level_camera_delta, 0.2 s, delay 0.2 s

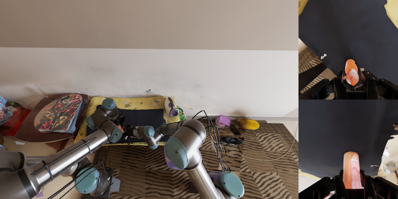R -239 925 408, -81 55 23, -27 0 -96, 42. L -244 840 410, -1 100 0, 66 1 75, 48. Camera 1049, 0 77 64, 100 0 0

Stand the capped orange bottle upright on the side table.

R500500500500500500461 L501500499500497499496
